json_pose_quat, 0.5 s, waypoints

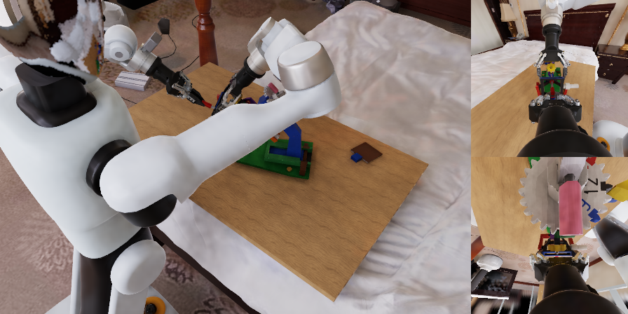R 467 90 284, -30 51 -81, -86 -52 0, 88. L 440 134 285, 42 -67 -61, -85 -53 -1, 14. Camera -198 -616 1003, 52 49 -70, 69 -72 0
{"right": {"position": [0.467, 0.090, 0.284], "rotation": [0.154, -0.828, 0.467, 0.269], "gripper": 0.088}, "left": {"position": [0.440, 0.134, 0.285], "rotation": [0.214, 0.782, -0.438, 0.388], "gripper": 0.014}}

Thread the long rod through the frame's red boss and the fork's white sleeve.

{"right": {"position": [0.468, 0.091, 0.284], "rotation": [0.155, -0.825, 0.470, 0.273], "gripper": 0.047}, "left": {"position": [0.448, 0.122, 0.277], "rotation": [0.218, 0.779, -0.440, 0.389], "gripper": 0.000}}
